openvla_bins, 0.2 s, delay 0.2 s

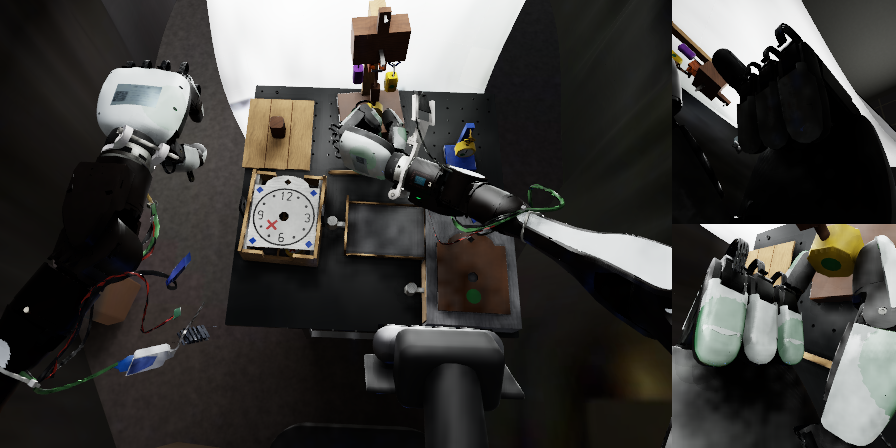R 68 -200 834, 3 -48 88, 100 9 1, 30, tips 40 99 69, 43 46 77, 23 76 1, 39 72 -12, 53 71 -25. L -192 -126 624, 57 -3 82, -4 -100 -1, 28, tips 33 -100 75, 36 -49 83, 15 -76 10, 30 -76 -4, 44 -76 -15. Camera 784, 0 -36 -93

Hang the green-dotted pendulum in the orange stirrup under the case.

128 124 130 128 129 128 0 128 128 128 128 128 128 128 128 128 128 128 128 128 128 128 128 128 128 128 128 128 90 128 128 128 128 128 128 128 128 128 128 128 128 128 128 128
